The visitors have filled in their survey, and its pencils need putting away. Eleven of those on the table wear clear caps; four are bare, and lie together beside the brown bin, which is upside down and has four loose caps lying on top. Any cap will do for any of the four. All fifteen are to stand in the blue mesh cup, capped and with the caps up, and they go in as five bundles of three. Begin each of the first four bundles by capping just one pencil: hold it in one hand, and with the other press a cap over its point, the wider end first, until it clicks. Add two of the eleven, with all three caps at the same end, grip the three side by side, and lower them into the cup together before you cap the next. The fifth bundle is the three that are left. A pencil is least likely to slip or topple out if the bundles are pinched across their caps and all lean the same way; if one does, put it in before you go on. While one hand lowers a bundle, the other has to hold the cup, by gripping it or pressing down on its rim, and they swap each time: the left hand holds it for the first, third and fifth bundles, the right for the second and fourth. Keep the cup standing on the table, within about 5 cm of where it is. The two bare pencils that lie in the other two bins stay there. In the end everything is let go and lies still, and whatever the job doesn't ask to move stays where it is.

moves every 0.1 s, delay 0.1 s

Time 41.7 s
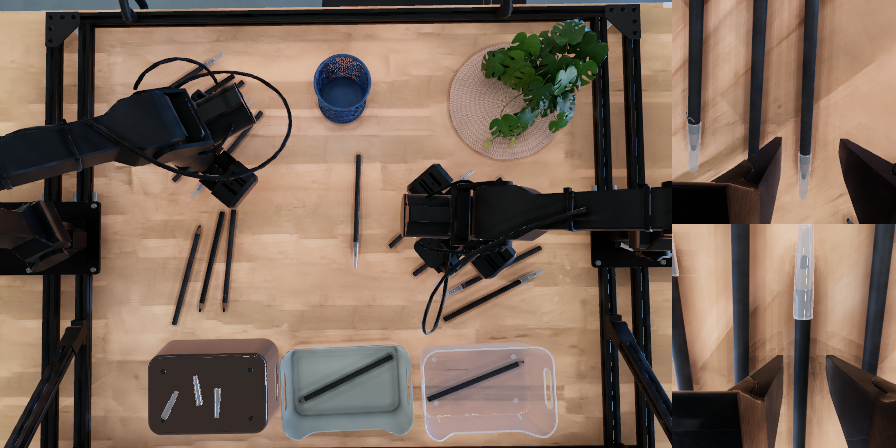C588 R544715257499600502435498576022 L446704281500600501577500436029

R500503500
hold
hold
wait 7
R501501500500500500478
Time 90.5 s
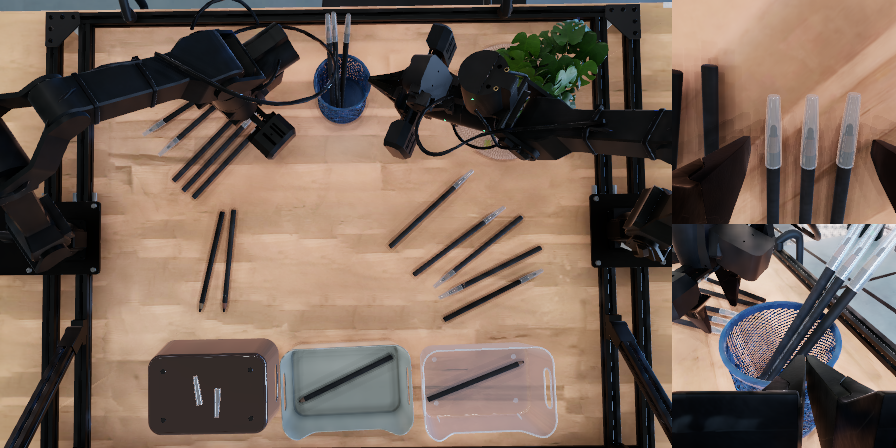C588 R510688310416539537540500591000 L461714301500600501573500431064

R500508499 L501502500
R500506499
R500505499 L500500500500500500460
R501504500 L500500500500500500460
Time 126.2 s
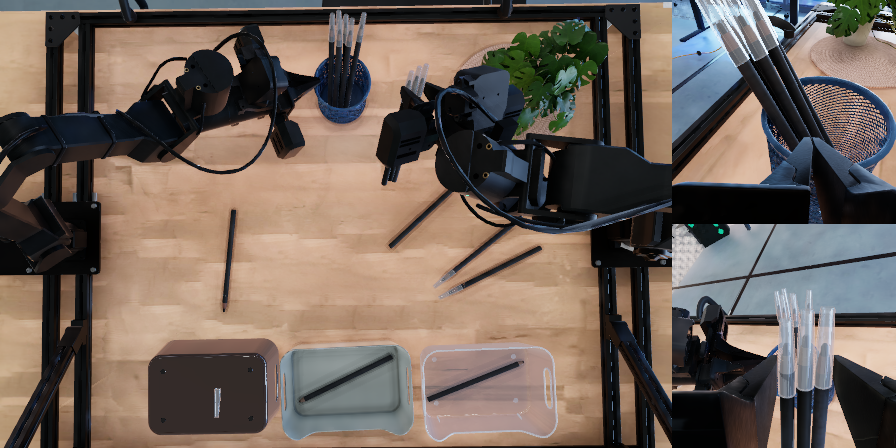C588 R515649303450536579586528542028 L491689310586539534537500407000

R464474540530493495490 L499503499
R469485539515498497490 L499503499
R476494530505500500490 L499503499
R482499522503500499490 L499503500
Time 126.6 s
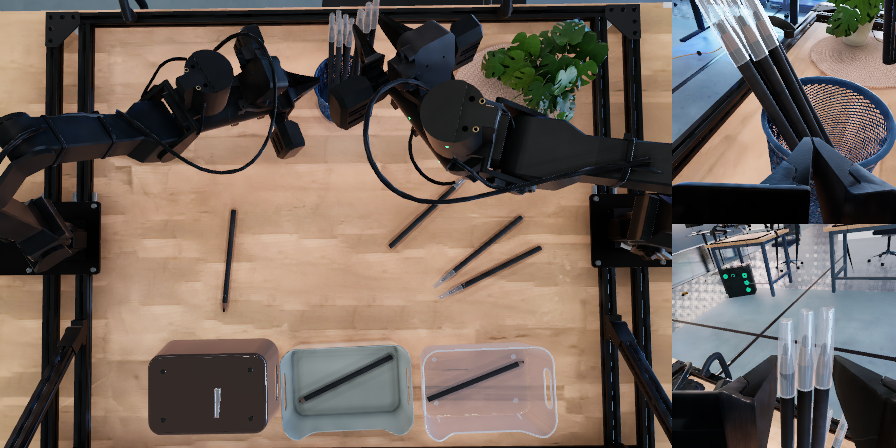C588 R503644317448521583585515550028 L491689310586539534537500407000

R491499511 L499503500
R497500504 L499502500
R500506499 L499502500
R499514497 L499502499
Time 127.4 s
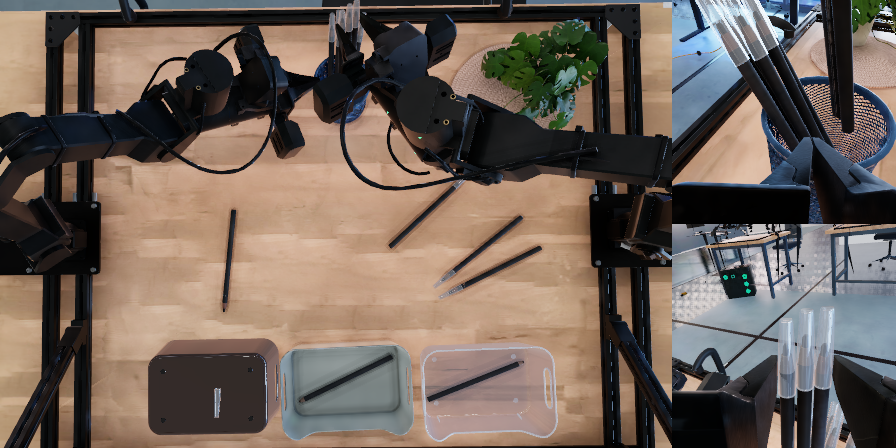C588 R501658318448520583585514550028 L491689310586539534537500407000

R499534496 L499502500
R499530497 L499503500
R499523498 L499503499
R499518498 L499502499
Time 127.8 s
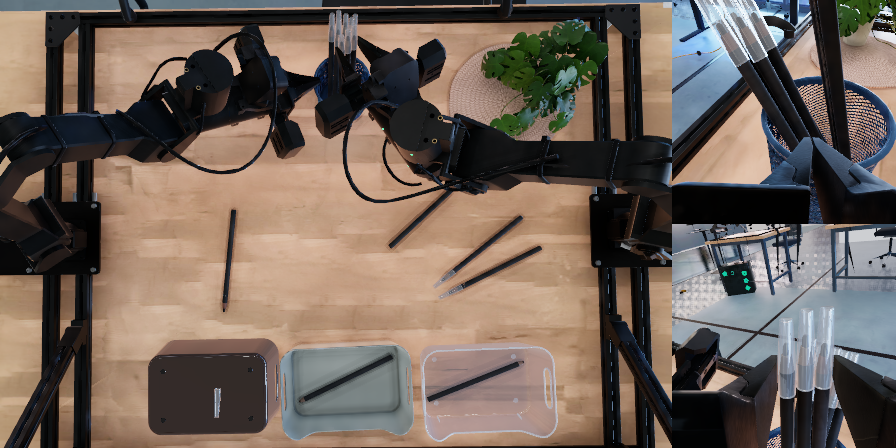C588 R501670316448520583585514550028 L491689310586539534537500407000

R500513498 L499502500
R500510499 L499503499
R500506499 L499503499
R500504500 L499503499
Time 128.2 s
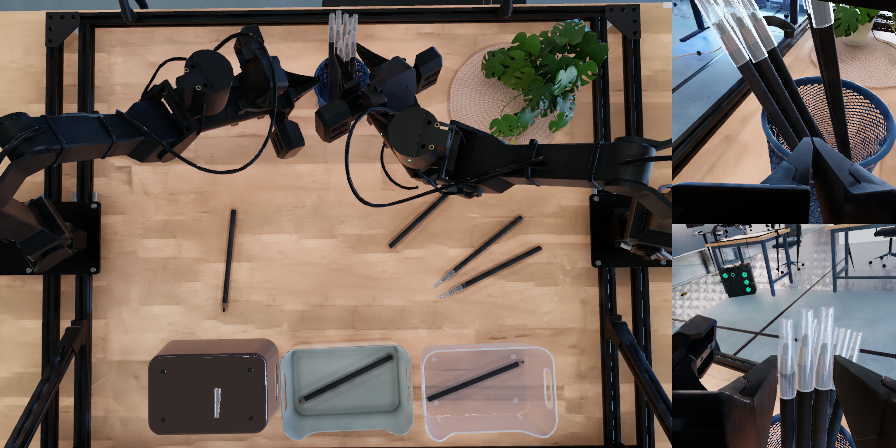C588 R501672316448519583585515550028 L491689310586539534537500407000

R500503500 L499503500
R500503499 L499503499
R500503499 L499502500
R500503499 L499503499
R500502499 L499503499
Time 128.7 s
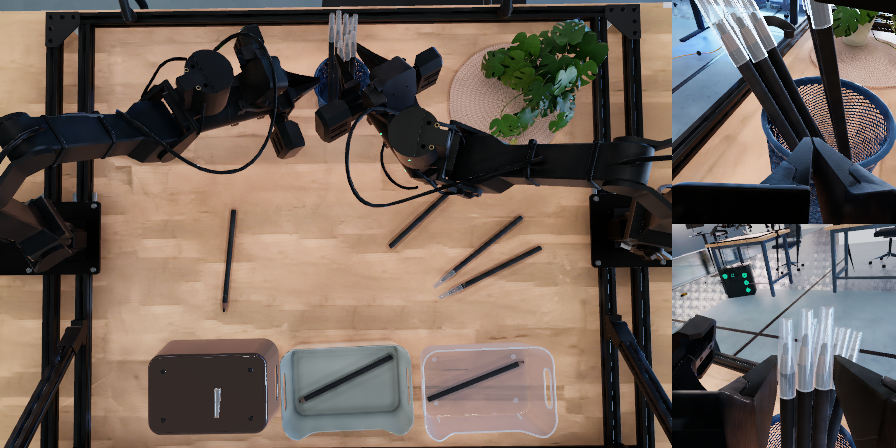C588 R501672316448519583585515550028 L491689310586539534537500407000

L499503499
L500503499
L499503499
L499503500
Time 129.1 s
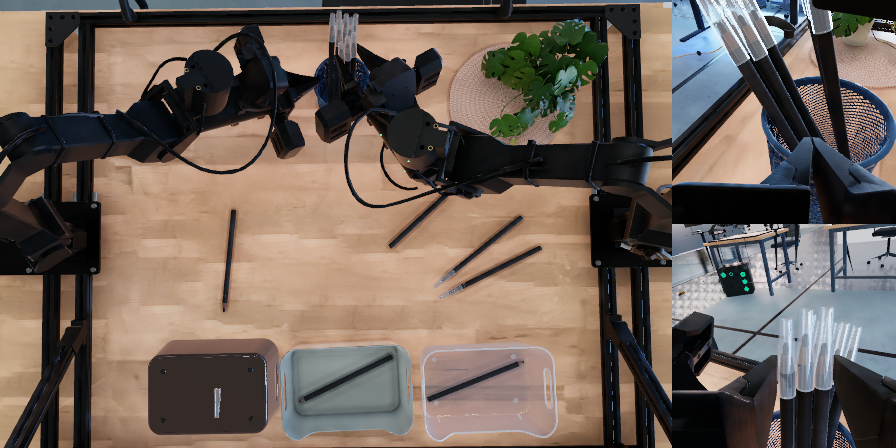C588 R501674316449520583586514549028 L491689310586539534537500407000

R500498500 L499503500
R500498500 L499502499
L499503499
R500499500500500500514 L499503499
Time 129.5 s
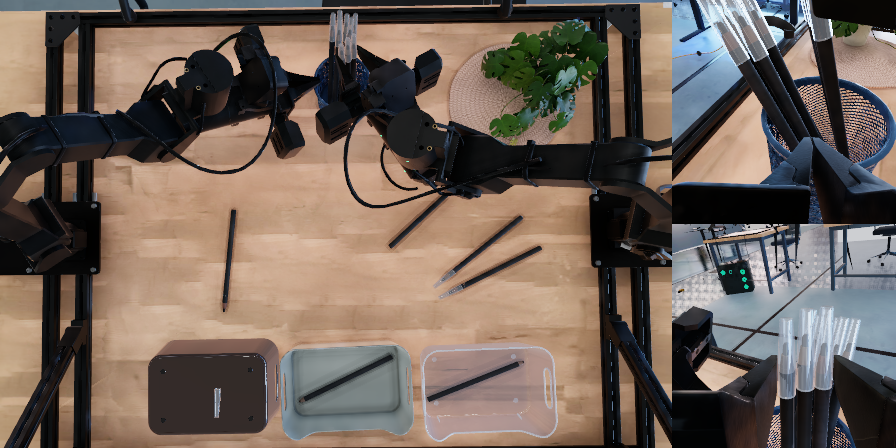C588 R501674316449520583586514550028 L491689310586539534537500407000

R500499500500500500511 L499502499
R500498501501500501509 L499503499
L499503499
L499503499
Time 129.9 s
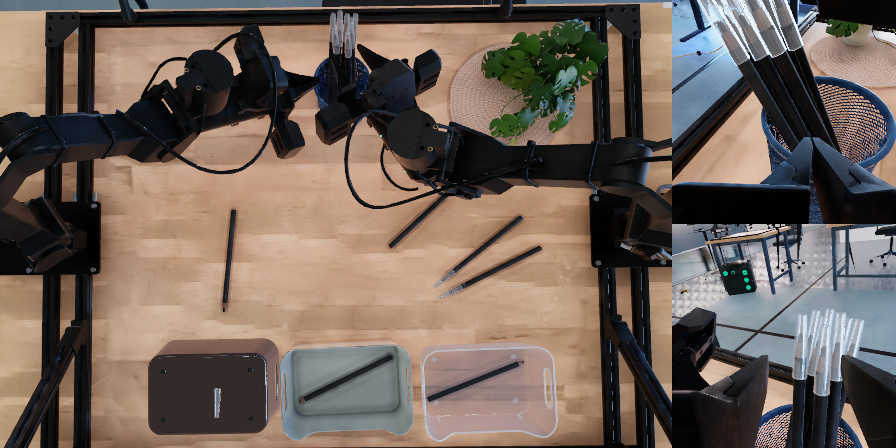C588 R501673316448519583585515550038 L491689310586539534537500407000

L499503500
R507499487 L499503499
R515497474 L499502500
R518498461506491492500 L494492497
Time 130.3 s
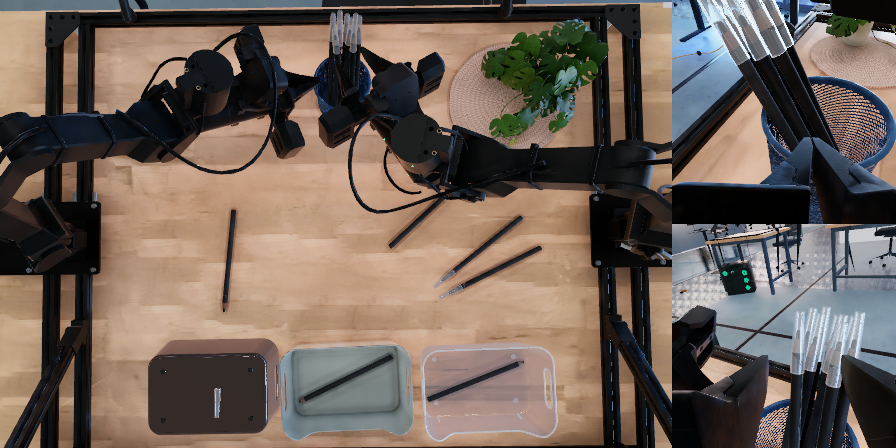C588 R505673309447520582585512552038 L491689309585539534537500407000

R518499457512481484500 L489481496
R512502460520470475500 L470483481492500502514
R505504464524463470500 L455488467486500502506
R502505466526460468500 L458505448469498509506
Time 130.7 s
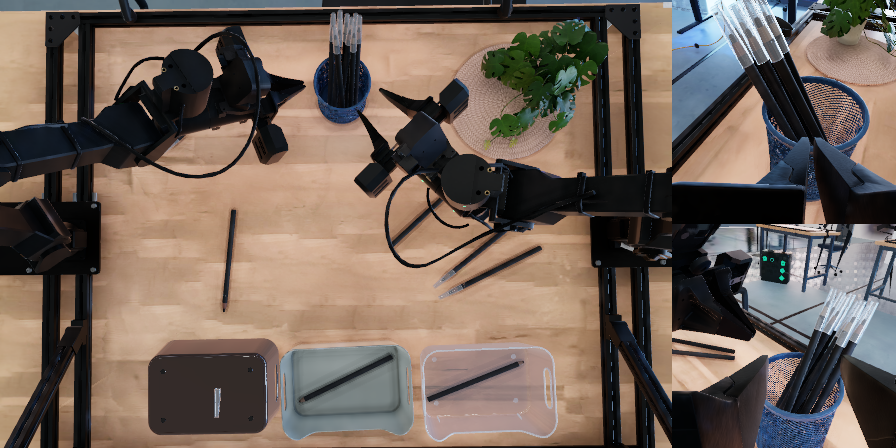C588 R509673295426521564559476577038 L480684302584545530537492407007

R502507466526460467500 L469515438457495514500
R503508466526460467494 L475518432455490519507
R503508466526460468494 L475519432459488523505
R503507466526460468494 L475518432466484527508
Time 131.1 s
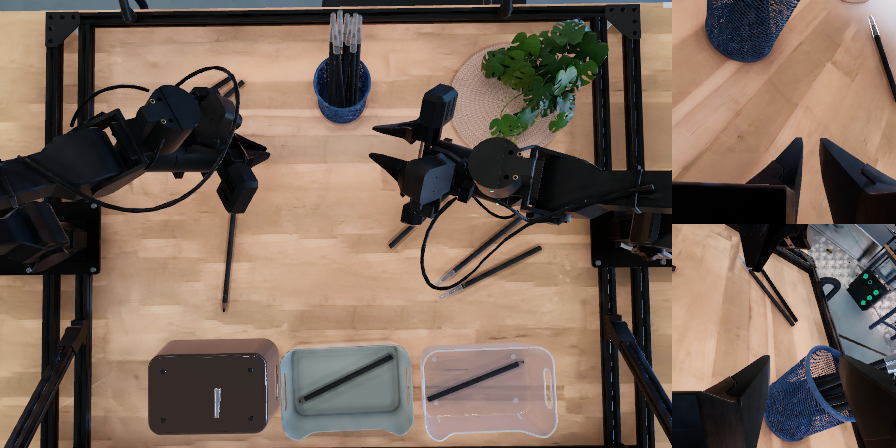C588 R510677281414543528492435575033 L469691276567574504554454430011

R504507466526460468500 L474519432471482529506
R505507466526460468500 L473518433480479530509
R505508467526459467500 L473518434486478531506
R504506474520468474500 L474517434494477530509
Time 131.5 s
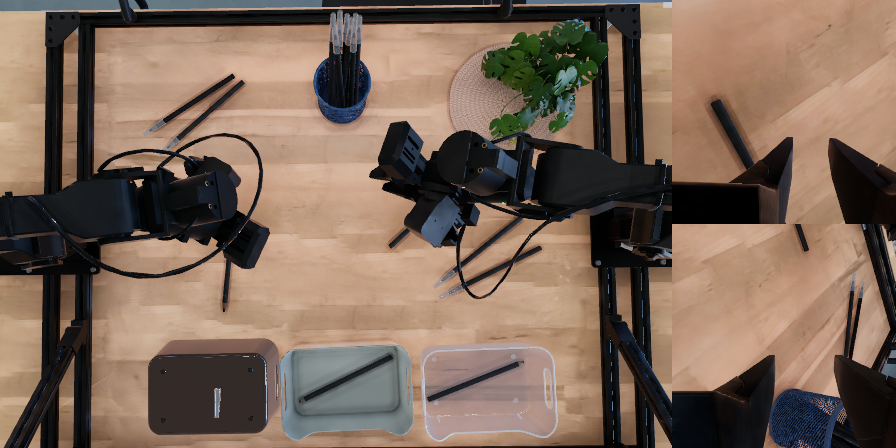C588 R513680266436577503425436520031 L458699245527596492590471467022

R503504481515476481500 L474517435500476529506
R501502491507489491500 L479513448504481522506
R500501497503496497500 L485510462506485516500
L493505481504493507500
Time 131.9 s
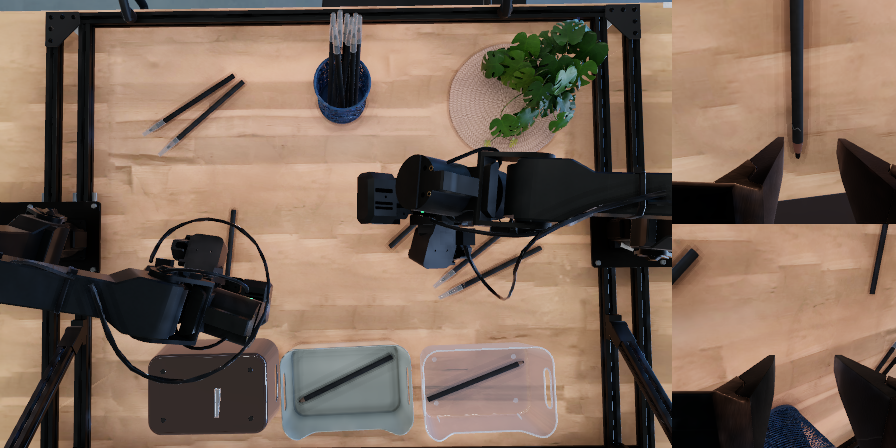C588 R513681263445584502416445502031 L450704226500600500599500490029

L498501494501498502500
hold
hold
hold
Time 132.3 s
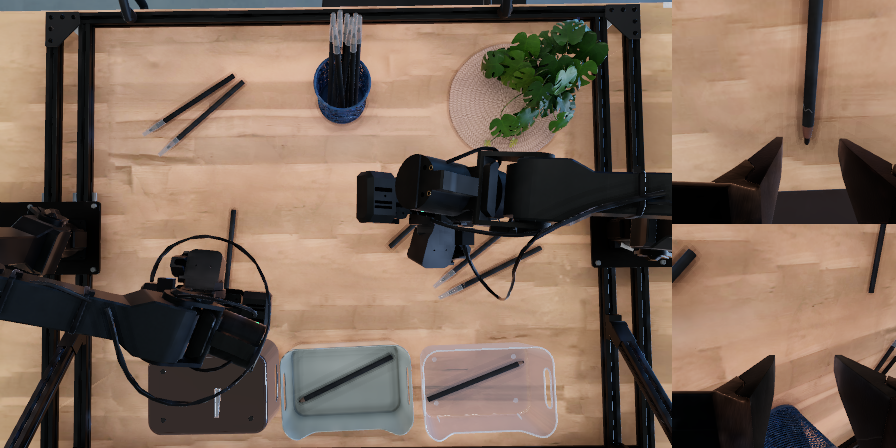C588 R513681263445584502416445502031 L450704225499600500600501491029

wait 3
L501507503
L502514507
L502522508500499500493
L501527507500499500493
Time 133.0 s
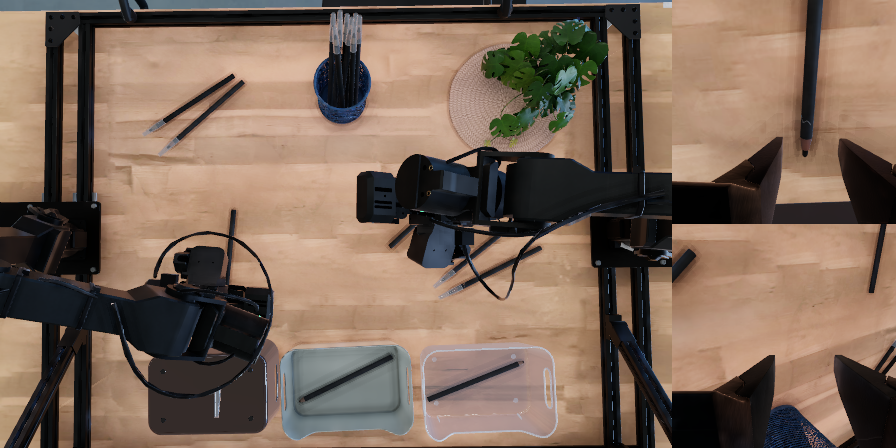C588 R513681263445584502416445502031 L451709227500600500600500491027

L500519504500500500495
L500510501
L500503500500500500477
L499502500500500500477
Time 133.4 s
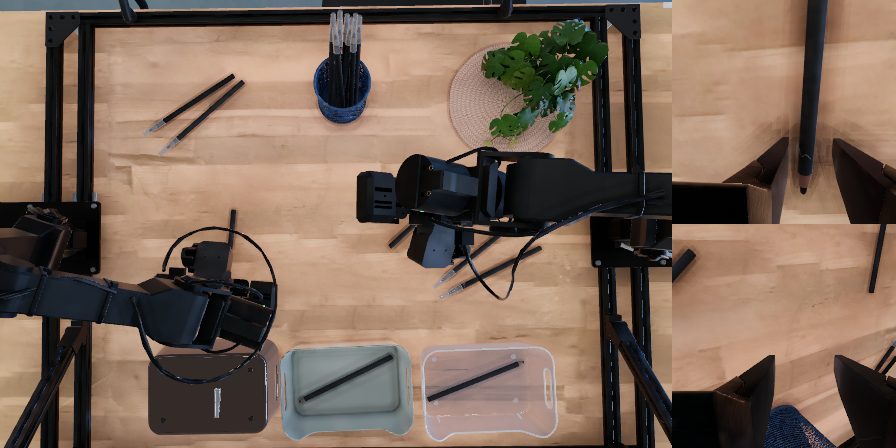C588 R513681263445584502416445502031 L451714228500600500600500491009

L500500500500500500489
L500500500500500500493
L500500500500500500493
L500500500500500500493
hold
L502488501
L505476502
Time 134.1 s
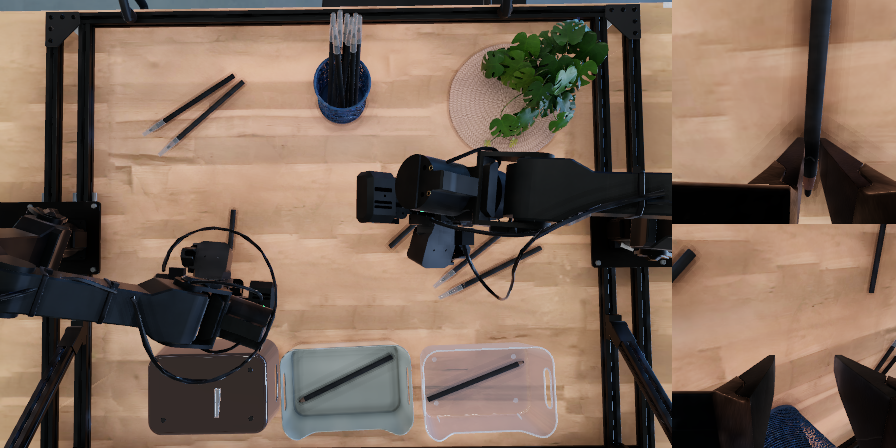C588 R513681263445584502416445502031 L452711228501600500600499491007

L528470511499499484493
L550471520498498468493
L563472525498497461493
L562474525498497462493
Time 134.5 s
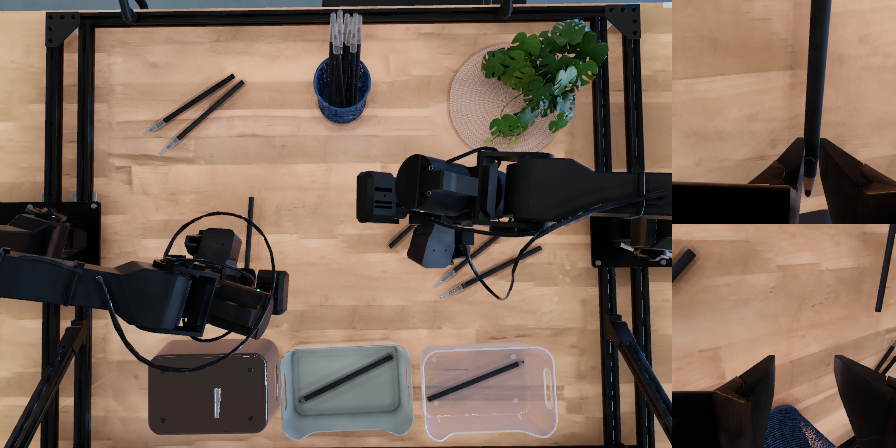C588 R513681263445584502416445502031 L470700236539592499592461495007

R496503500500500508500 L561474525498498463493
R493507501500500517500 L561473525498498463493
R488513501501500527500 L558475523498498465493
R485515500501500533500 L555479521498498468493
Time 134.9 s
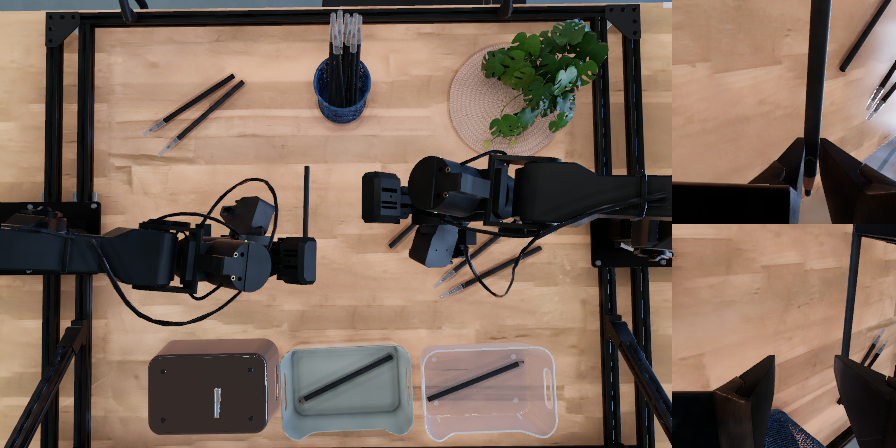C588 R510684263429571502429429501031 L492692245575566499566425498007

R480517500501500524500 L536491512498499482493
R474516501500500513500 L519500504499500494493
R479514501500500504500 L506504499
R485510501 L502502500
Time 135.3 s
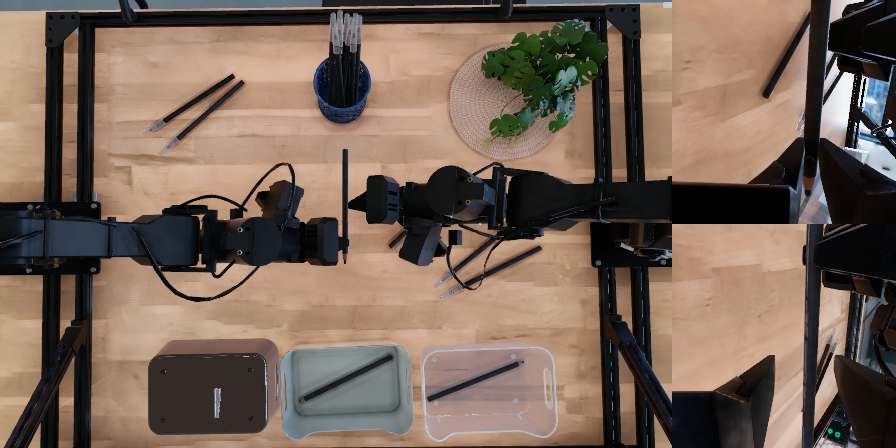C588 R502691263414552503448414501031 L501690248585553499553415500007

R492503500
R498501500
hold
hold
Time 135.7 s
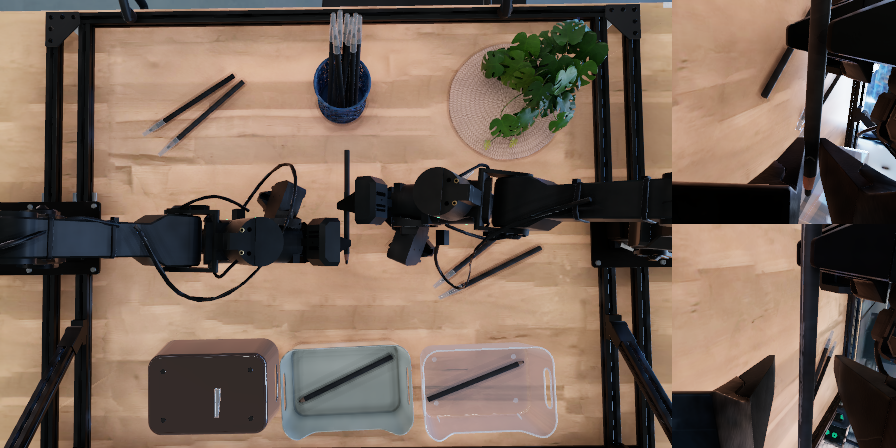C588 R500692263414552502448414501031 L502690248585553499553415500007

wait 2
R499499500500500500486
R498499500500500500486
R498499500500500500474
R500500501500500500481
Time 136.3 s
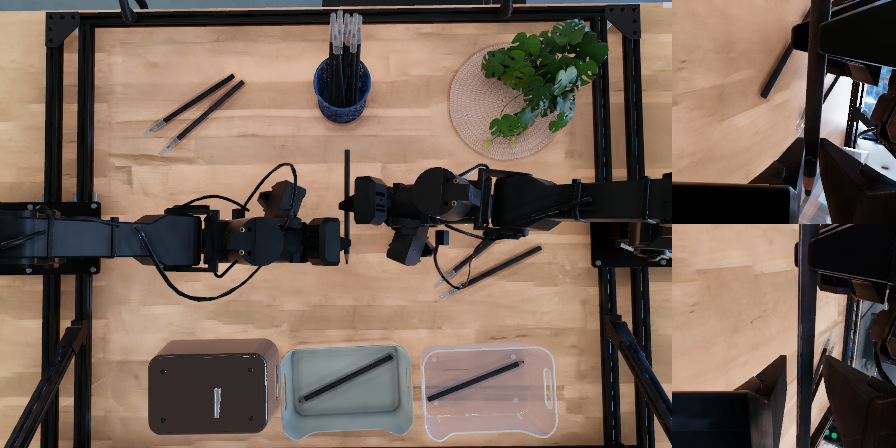C588 R499691263414552502448414501008 L502690248585553499553415500007

R500500500500500500492
R500500500500500500493
R500500500500500500493
L501500500500500500515
L501500499500500500515
L500500500500500500513
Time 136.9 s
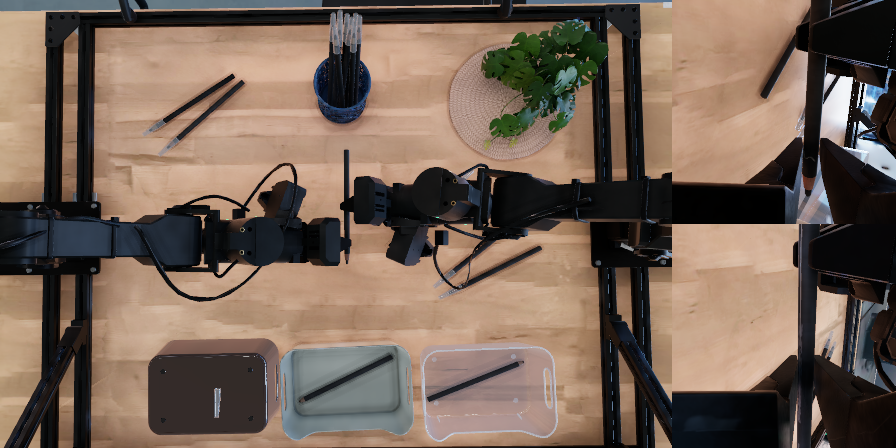C588 R499691263414552502448414501008 L502690248585553499553415500019

hold
hold
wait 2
L490494499
L479488498
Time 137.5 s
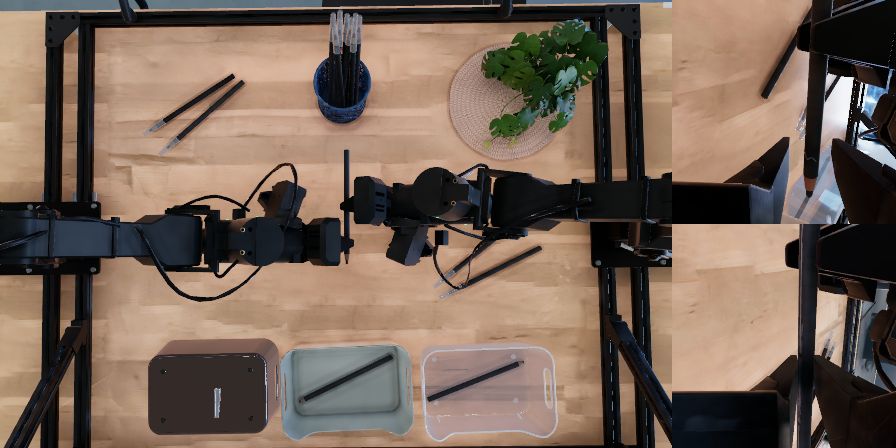C588 R499691263414552502448414501008 L501689248585553499553415500021

L466489479501500510500
L459493463501500520500
L456496450501501526500
L458498449501501527500
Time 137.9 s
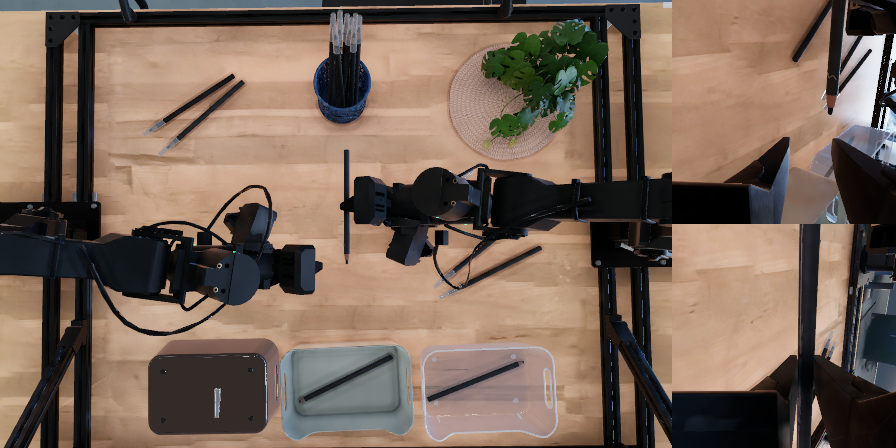C588 R499691263414552502448414501008 L486686235571571499571429498021

L459497446501501526500
L458498446501501527500
L458498446502501527500
L458497446502501527500
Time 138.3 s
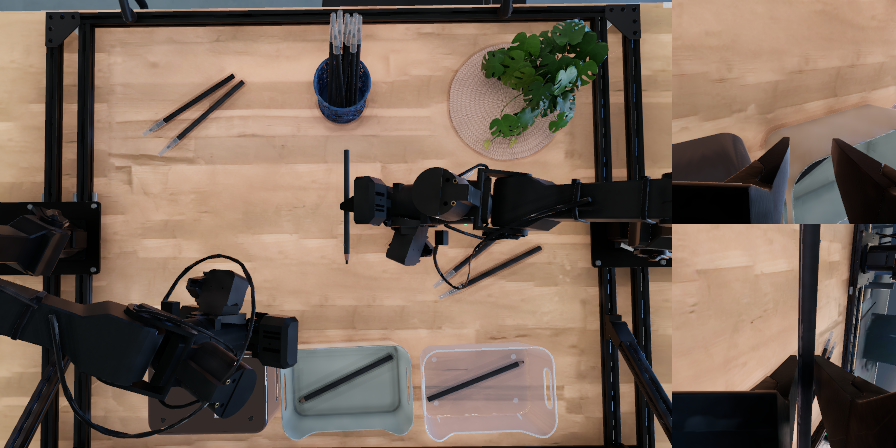C588 R499691263414552502448414501008 L470684213540591499591460496021

L458496446501501527505
L458497446501501527506
L468497458501501521500
L476498470501501515500
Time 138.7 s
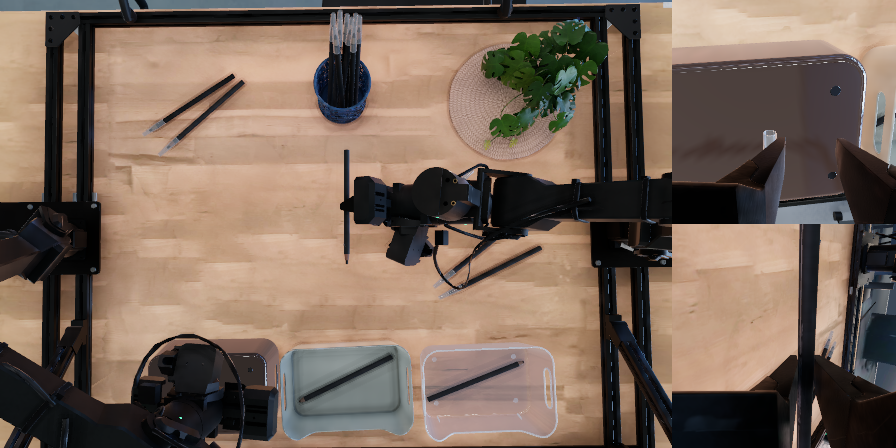C588 R499691263414552502448414501008 L454683191504600500600496494027

L489499486500500508500
L496500495
hold
hold
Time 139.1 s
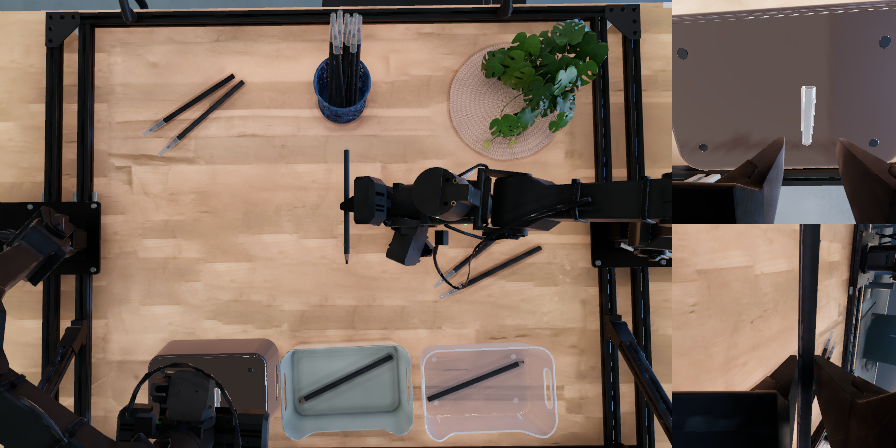C588 R499691263414552502448414501008 L452683189499600500600501494027

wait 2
L501506502
L500514504500499500500
L500522505500498500496
L500526504
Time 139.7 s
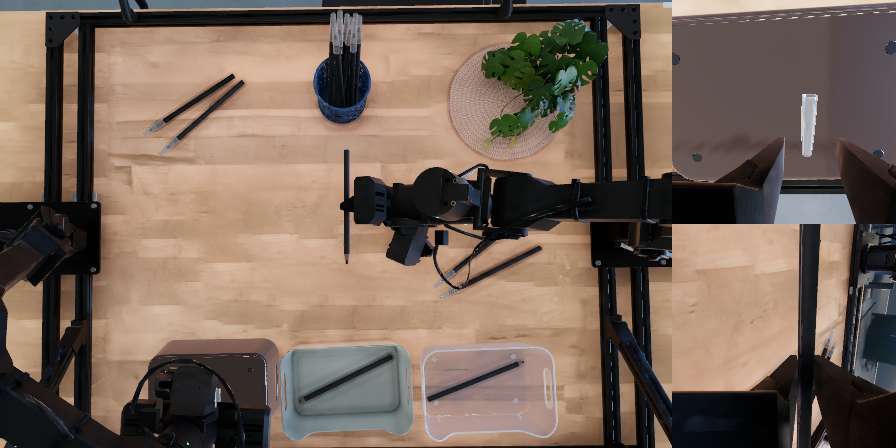C588 R499691263414552502448414501008 L452690190500600500600500495025

L500519503
L500510501
L501503500500499500476
L500501500501499500476
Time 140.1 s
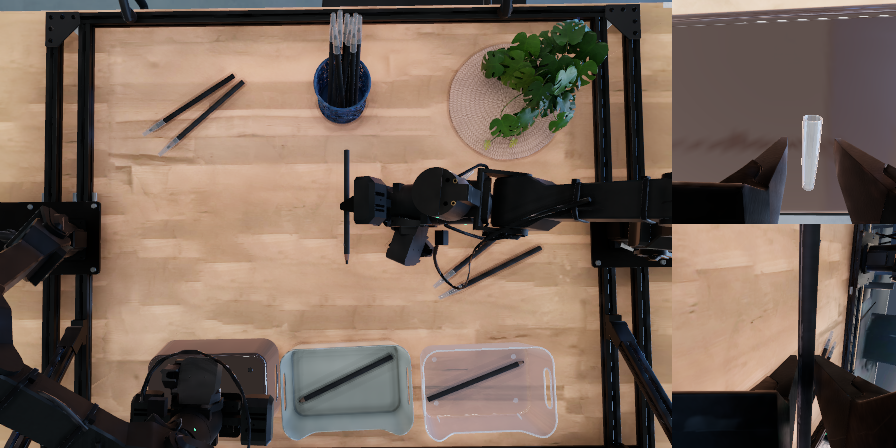C588 R499691263414552502448414501008 L452693190500600500600500496011

L499500501501500500488
L500500501500500500491
L500501501500500500491
L500500500500500500491
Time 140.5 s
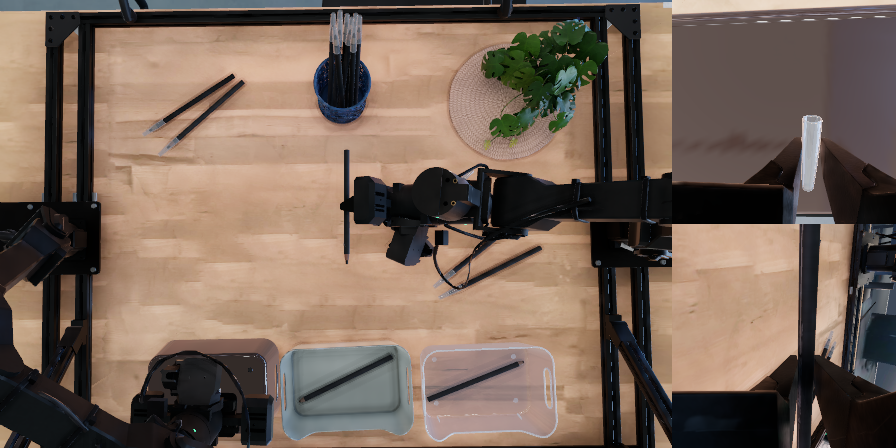C588 R499691263414552502448414501008 L452693190500600500600500496009

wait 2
L504486503500500498491
L508473507500500496491
L530478526499499480491
L551489541498499465491
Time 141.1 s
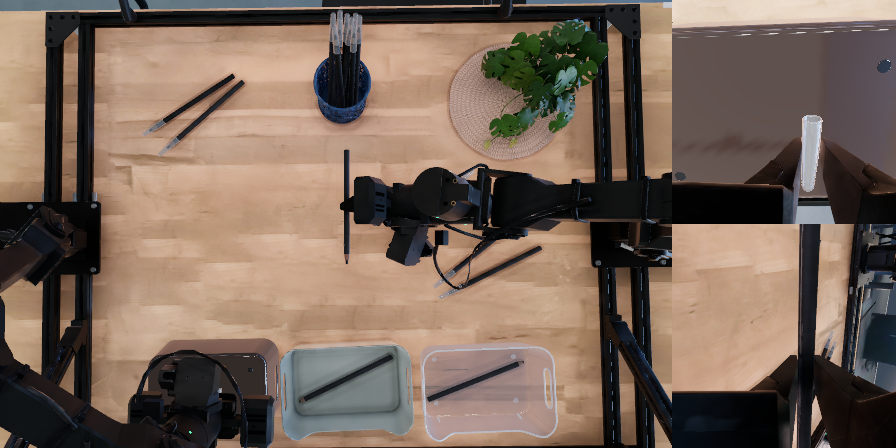C588 R499691263414552502448414501008 L456686195509600500599491496009

L563496549498498458491
L561496549498499459491
L558496550499499460491
L557496549499499460491
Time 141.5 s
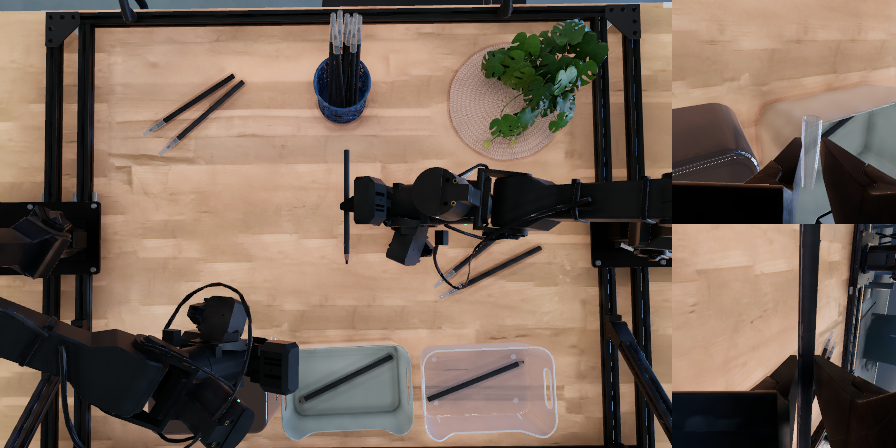C588 R499691263414552502448414501008 L483685218567574499574433499009

L552502540499499468491
L547507532499499477491
L535511518499500488491
L524514510500500496491
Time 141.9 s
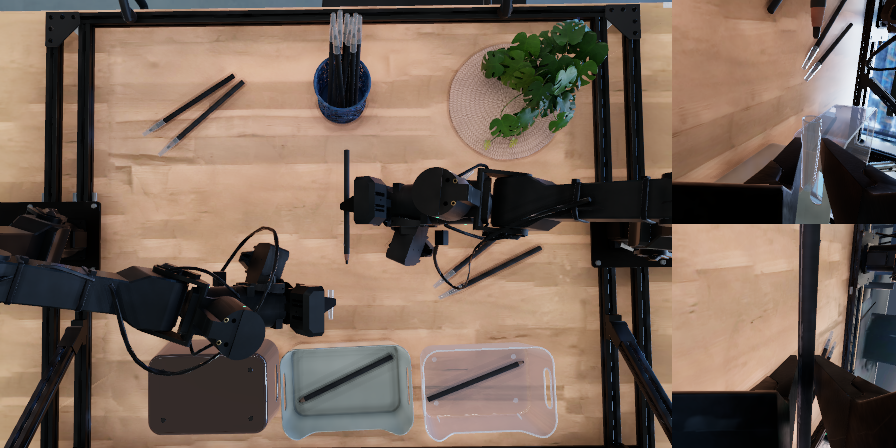C588 R499691263414552502448414501008 L500689229585552499553415500009

L512507502
L504502501
hold
hold
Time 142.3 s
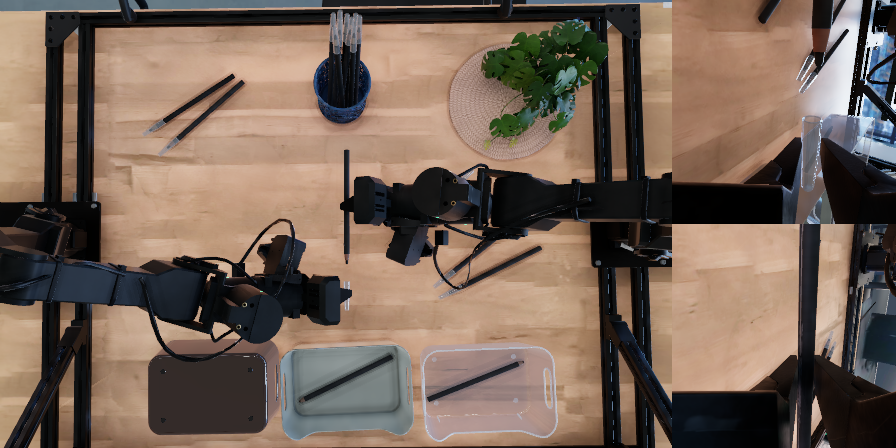C588 R499691263414552502448414501008 L502690230585553499553415500009

hold
L500500505
L501499509
L501499517
L501499522
L501500523
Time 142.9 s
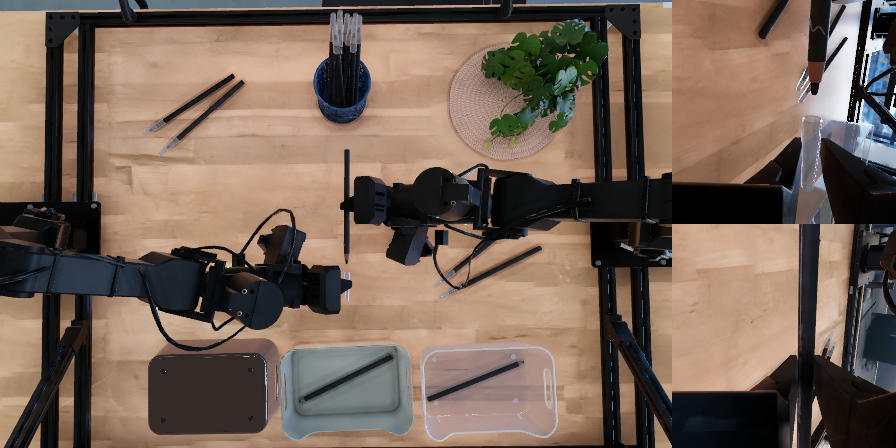C588 R500692263415552503448415501008 L502690236585553499553415500009

L501500522
L500500521
L500500520
L500500516
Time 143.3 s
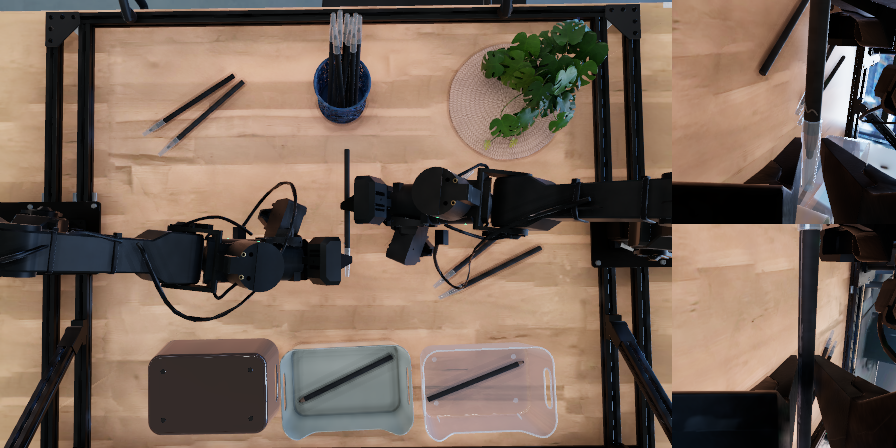C588 R500692264415552504448415501008 L502690243585553498553415500009

L501499513
R500500497 L501500509
R500500496 L501500507
R499500495 L501499505
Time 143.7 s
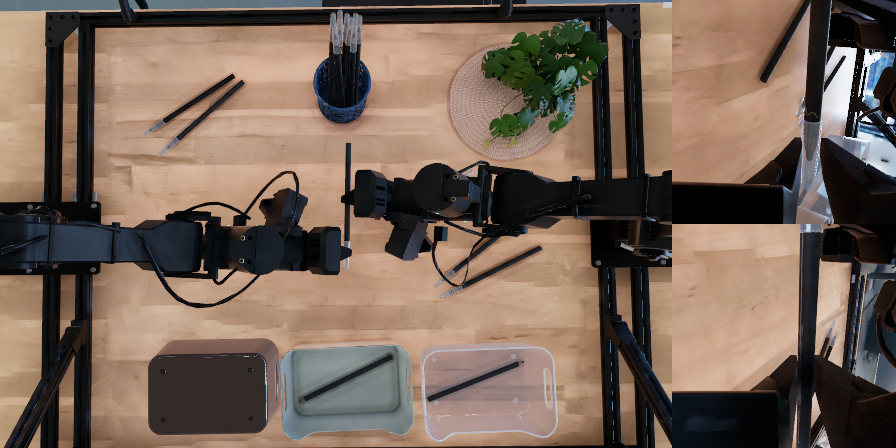C588 R500692266415552506448415502008 L502690245585553496553415500009

R499500495 L500500506
R499499495 L501499505
R500500495 L501500505
R500500495 L501499505
R499499495 L501499505
R499499495 L501499505
R500500495 L501499505
R500500498499498500517 L500499502
R500500501499498500517 L500499499
R500500499500498500513
L500500498
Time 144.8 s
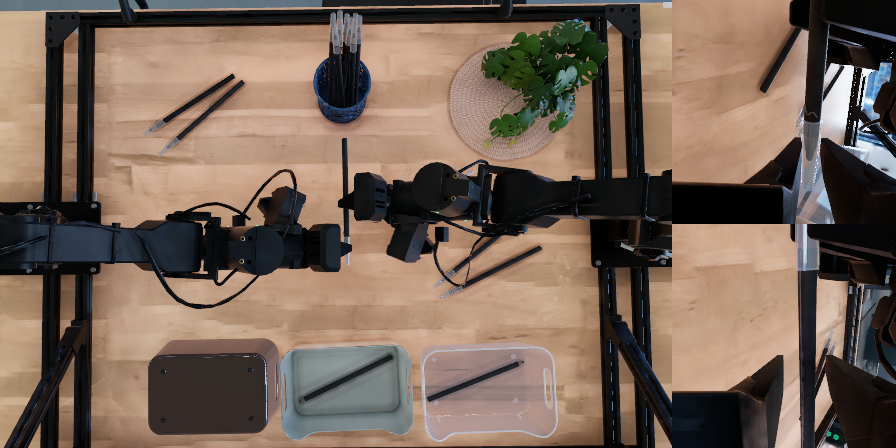C588 R500691264414552502448414502023 L502690246585553499553415500009

R512493503 L490503506503504504491
R524485504 L479506513505507509491
R523487521482513505495 L461509524508513516491
R514491535465525511495 L447512531511516520491
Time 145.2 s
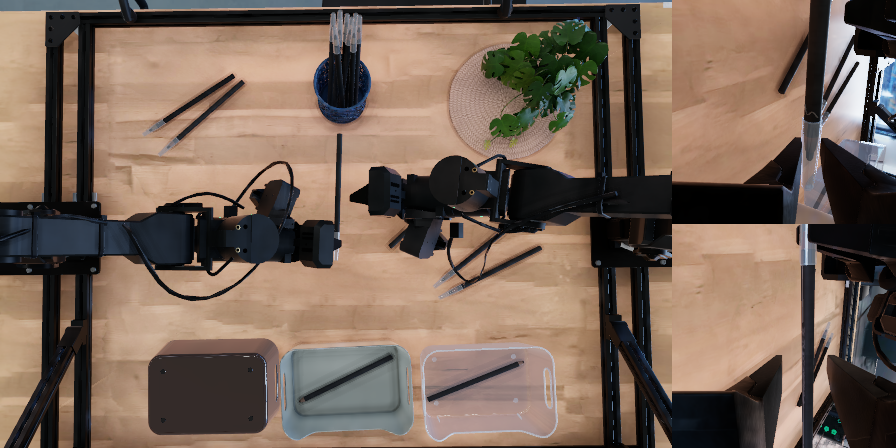C588 R506687268414550504450414508022 L494692251578562495562422491009

R508494546455532514491 L441514536512518522491
R505494548456532514494 L441514535512519523491
R505496550456532513492 L441513535511518523491
R505496550455532514495 L441512535512518522491
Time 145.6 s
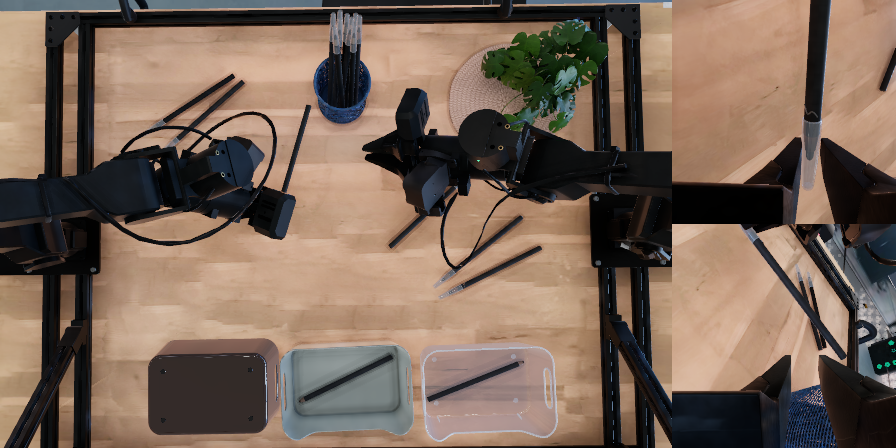C588 R508684287410539518487435575012 L469697265552585489577448462009

R505496550456532514494 L441512536512518522491
R505496550456532514500 L441512537512519523491
R504496540465526511494 L441511537511518523491
R503498529473519508500 L441511537511518523491
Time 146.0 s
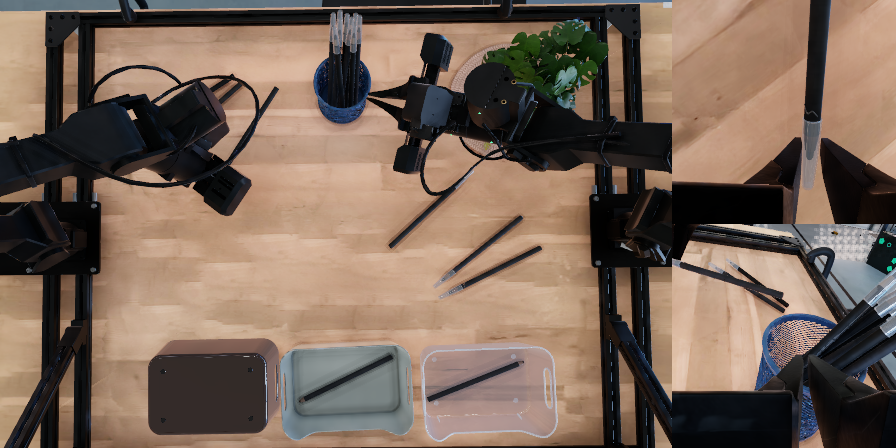C588 R510682308415539535535492593000 L442702280516599494574484434009

R501500514487509504500 L453509529509514518491
R500501505496503501500 L466506521507511514491
L484503510503505507491
L494501503
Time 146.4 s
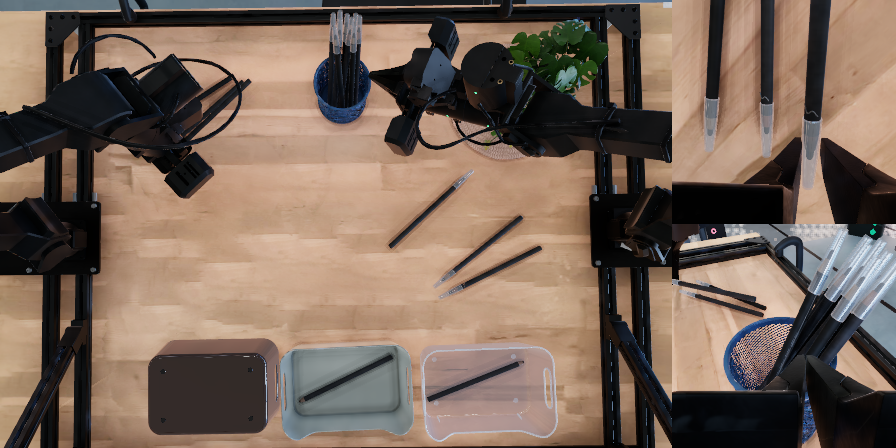C588 R510682310416540537540500592000 L430704288499600501565501424009

hold
hold
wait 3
L501507500
L500514499
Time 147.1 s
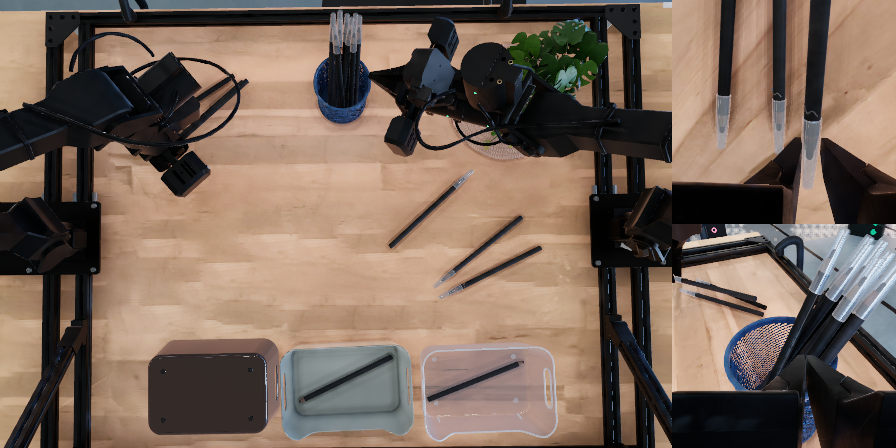C588 R510683310416540537540500592000 L431706287500600501566501425009

L500522498
L500526498
L500519499
L500509500
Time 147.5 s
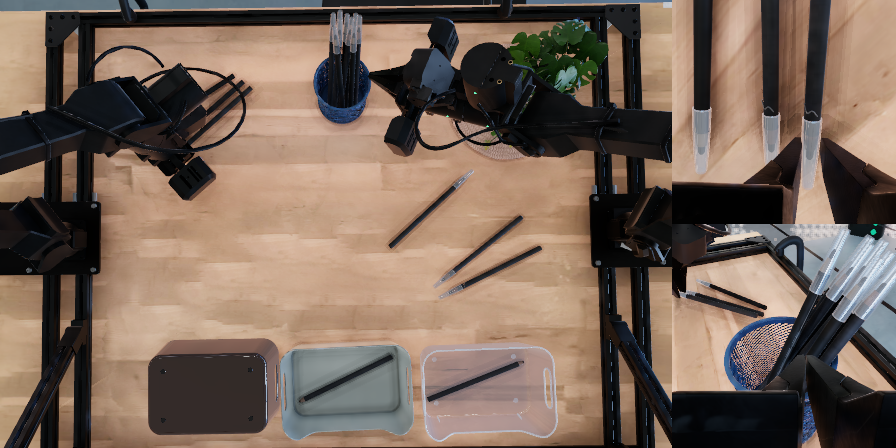C588 R510683310416540537540500592000 L431713287500600501566501425009

L500503501
hold
L500500500500499499514
L500500500500499500505
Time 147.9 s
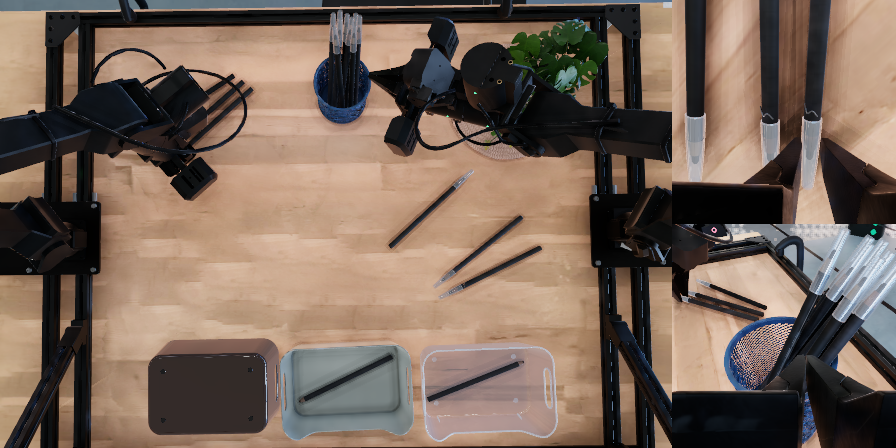C588 R510683310416540537540500592000 L431714287500600501566501425011

hold
hold
hold
hold
